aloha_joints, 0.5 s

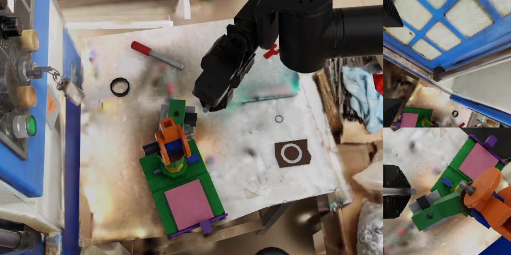R joints -100 -77 106 -118 -17 27 69, 429 -283 148, 5 20 -98, 97 20 9, 10. L joints 136 39 -172 -118 -164 69 48, 265 234 528, 54 -9 -84, -16 -99 0, 108. Camera 169 35 1039, 26 -26 -93, -71 -71 0
[2.376, 0.675, -2.997, -2.066, -2.861, 1.204, 0.838, 1.00, -1.745, -1.341, 1.850, -2.063, -0.288, 0.474, 1.207, 0.10]

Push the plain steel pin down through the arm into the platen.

[2.376, 0.675, -2.997, -2.066, -2.861, 1.204, 0.838, 1.00, -1.658, -1.331, 1.721, -1.791, -0.618, 0.241, 1.236, 0.00]
